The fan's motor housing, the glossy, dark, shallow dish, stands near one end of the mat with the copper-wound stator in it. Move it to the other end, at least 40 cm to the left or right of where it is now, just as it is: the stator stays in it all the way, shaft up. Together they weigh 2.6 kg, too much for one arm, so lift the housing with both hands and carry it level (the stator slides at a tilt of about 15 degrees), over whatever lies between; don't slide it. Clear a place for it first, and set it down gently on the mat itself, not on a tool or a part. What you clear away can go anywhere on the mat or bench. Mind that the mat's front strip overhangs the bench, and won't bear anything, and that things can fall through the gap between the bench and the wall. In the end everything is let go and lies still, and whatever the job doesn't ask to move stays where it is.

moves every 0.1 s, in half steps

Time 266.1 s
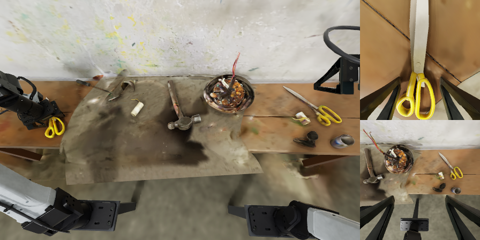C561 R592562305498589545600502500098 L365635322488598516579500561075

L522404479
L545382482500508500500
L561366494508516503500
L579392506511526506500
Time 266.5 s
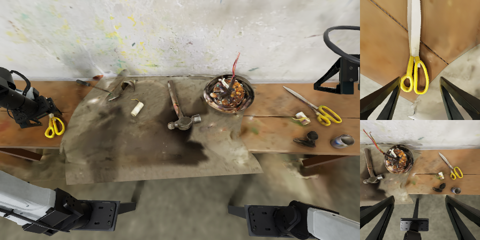C561 R592562305498589545600502500098 L371624320489598515582500558075

L593428507510534503500
L590462502506532502500
L587476499504534501500
L582470508510534503500
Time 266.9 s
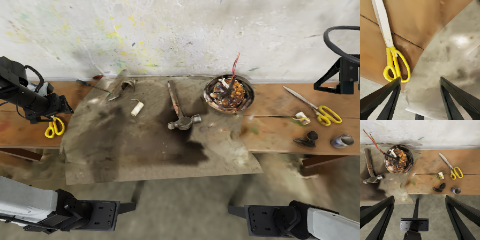C561 R592562305498589545600502500098 L386622320494598517590498543075

L577464515514532505500
L579460519516534505500
L580462521518534506500
L576464519516532505500
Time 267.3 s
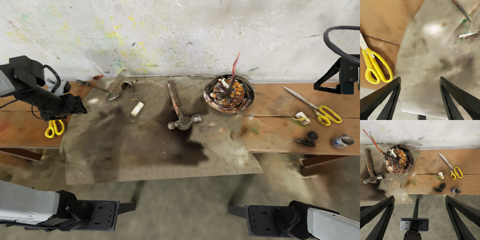C561 R592562305498589545600502500098 L400621321497598521597497525075

L578464520518532504500
L580464521518534504500
L576466519518532504500
L581466520518534504500
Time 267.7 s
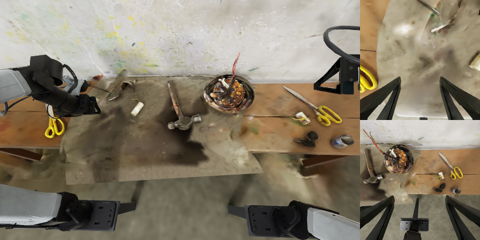C561 R592562305498589545600502500098 L413621323502597525600496507075

L581466520518534504500
L578464520519532502500
L581464520519532502500
L581464520517532501500
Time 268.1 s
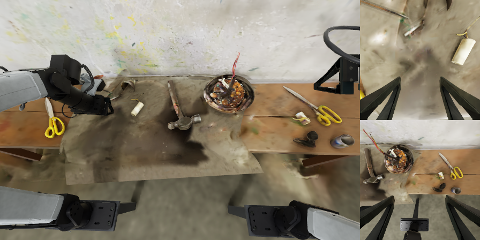C561 R592562305498589545600502500098 L425621325506596528600497491075

L578464520517532501500
L581464520517532501500
L581466520517532501500
L580468521517532501500
